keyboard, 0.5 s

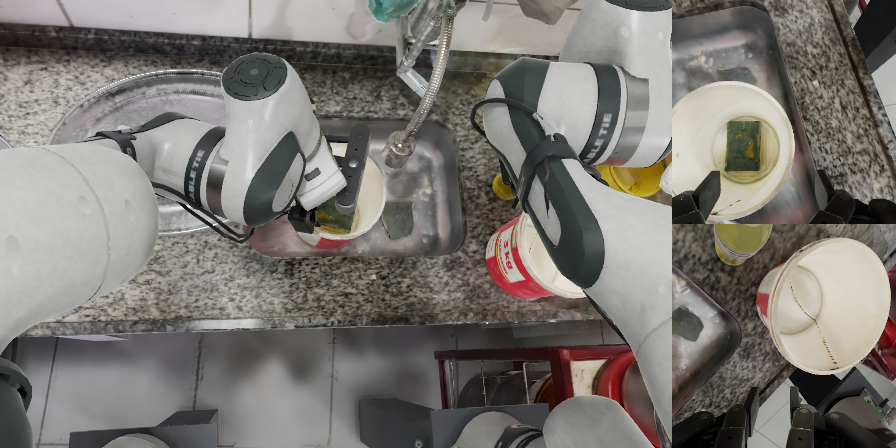R 407 701 223, 17 93 -32, 71 -34 -62, 30. L 104 815 252, 32 94 -9, -23 -1 -97, 79. Camera 1084, 15 96 25, 99 -16 0

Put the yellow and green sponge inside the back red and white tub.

R> x1 L> d1 r1 w1 x1
